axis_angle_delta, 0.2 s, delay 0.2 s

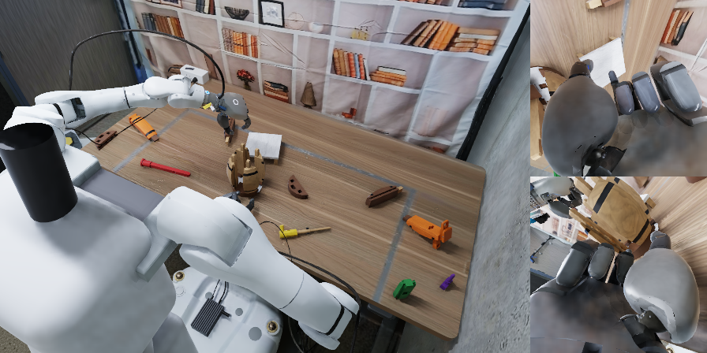R 414 -27 43, 100 -8 0, -8 -100 -4, 46, tips -65 -136 233, -63 -194 232, -28 -136 138, -7 -141 132, 7 -152 120. L 600 107 156, 29 25 -92, 84 -53 12, 33, tips -65 146 221, -66 190 221, -32 148 126, -15 158 120, 5 162 111. Camera -231 -439 965, 60 31 -73, 46 -89 0

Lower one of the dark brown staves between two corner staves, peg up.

right position: 0.0 0.0 0.2; rotation: 0.62 -0.76 -0.21 0.3; gripper: 4.9; index: 0.0 0.1 0.0
left position: 0.0 2.2 -1.2; rotation: 0.59 -0.49 -0.65 16.3; gripper: 3.4; middle: 0.0 0.0 0.0
